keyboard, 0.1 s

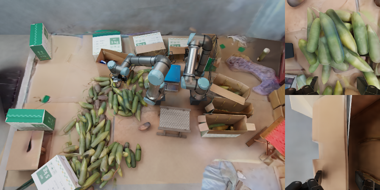R 504 1868 1512, 2 40 91, -1 91 -40, 68. L -210 1736 1021, 20 98 -1, -98 20 10, 75. Camera 2039, 0 89 45, 100 0 0

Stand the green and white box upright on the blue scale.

R> x42
